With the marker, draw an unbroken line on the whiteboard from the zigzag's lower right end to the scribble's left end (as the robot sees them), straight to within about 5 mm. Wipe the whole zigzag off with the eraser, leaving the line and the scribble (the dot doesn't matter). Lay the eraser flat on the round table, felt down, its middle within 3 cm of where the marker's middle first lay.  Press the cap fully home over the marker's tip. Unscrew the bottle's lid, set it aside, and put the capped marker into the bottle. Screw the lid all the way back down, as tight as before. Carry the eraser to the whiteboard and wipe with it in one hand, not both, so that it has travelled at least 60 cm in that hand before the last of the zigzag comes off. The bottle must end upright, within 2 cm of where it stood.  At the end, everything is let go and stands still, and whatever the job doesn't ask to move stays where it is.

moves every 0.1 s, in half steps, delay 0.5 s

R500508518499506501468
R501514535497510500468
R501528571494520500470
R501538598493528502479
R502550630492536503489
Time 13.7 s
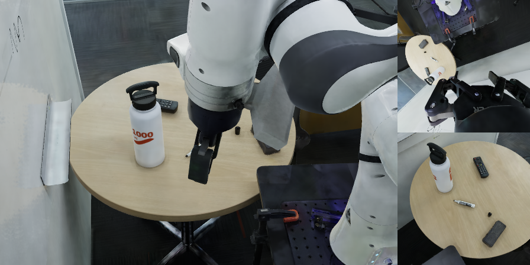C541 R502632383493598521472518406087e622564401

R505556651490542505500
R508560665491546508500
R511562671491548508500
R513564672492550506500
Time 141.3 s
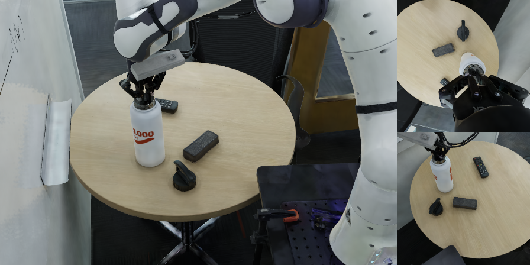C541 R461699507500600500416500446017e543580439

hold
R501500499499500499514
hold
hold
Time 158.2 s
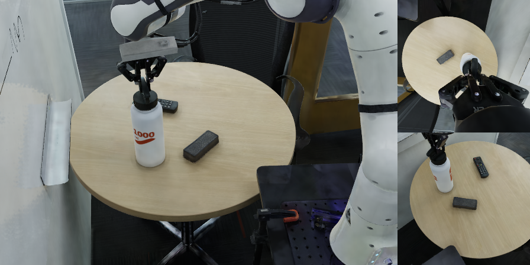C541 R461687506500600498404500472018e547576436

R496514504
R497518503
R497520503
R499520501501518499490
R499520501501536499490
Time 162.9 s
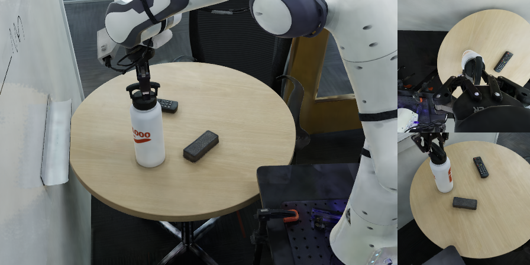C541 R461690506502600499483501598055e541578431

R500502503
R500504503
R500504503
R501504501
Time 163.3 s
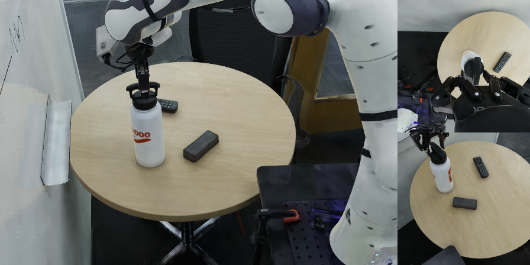C541 R461688506500600500483500598060e542577430

R501504501
R501484501
R501464501
R504428498
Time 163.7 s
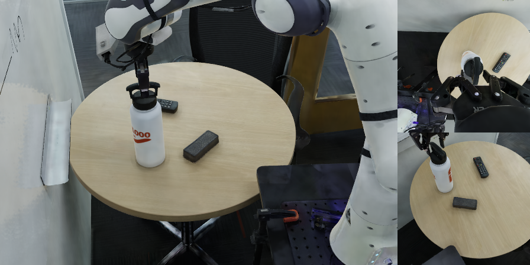C541 R460687506500600500482500598060e542577430

R508398494
R537382474
R561378453
R584396433500502494500
R601418416500504494500
R599442416500506494500
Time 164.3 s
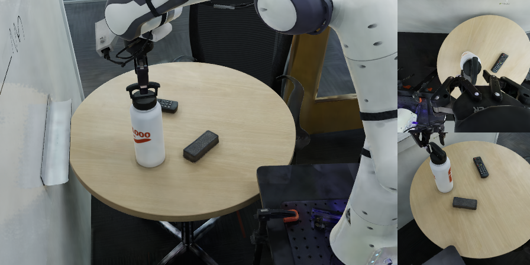C541 R460683507498600500482499598060e544575430

R590460422498506496500
R565476442498506496500
R543488463498506496500
R526496477500506494500
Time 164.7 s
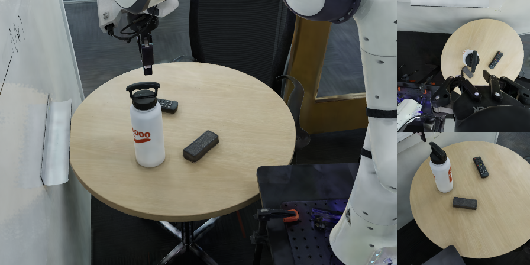C541 R467665502498600501480499598060e555568426

R516498488501506496500
R512498489501506496500
R509496492501506496500
R509496492501504496500
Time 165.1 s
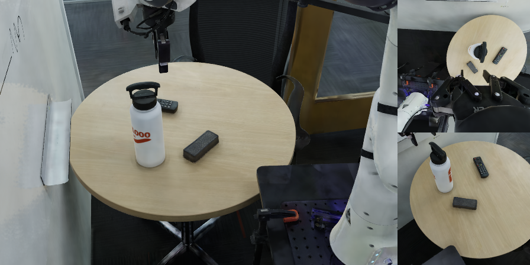C541 R475660495498600500480500598060e566562422

R507494495
R505496497
R503498500
hold
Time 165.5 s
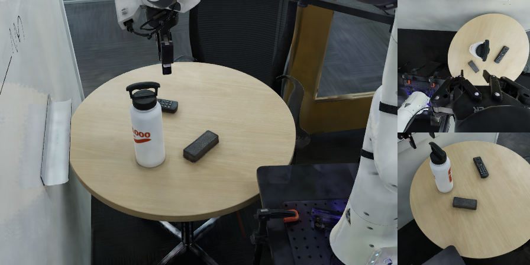C541 R477661493499600500481500598060e568561422

hold
hold
hold
hold
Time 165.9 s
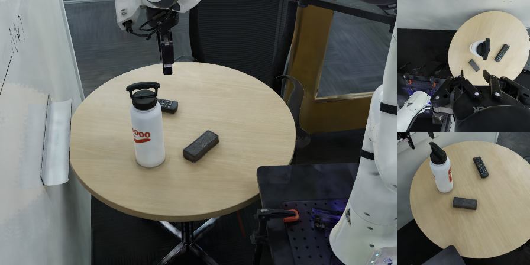C541 R478660493500600500482500598060e569561421

hold
hold
hold
hold
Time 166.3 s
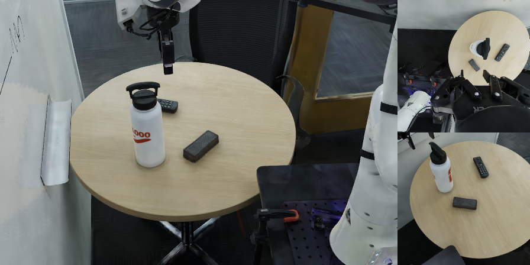C541 R478660493500600500482500598060e569561421

hold
hold
hold
hold
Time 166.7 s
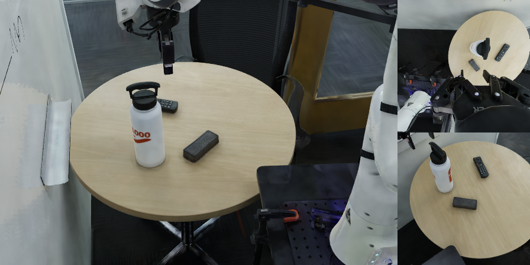C541 R478660493500600500482500598060e569561421

hold
hold
hold
hold
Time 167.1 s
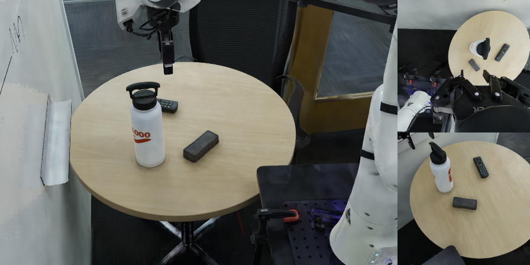C541 R478660493500600500482500598060e569561421

done
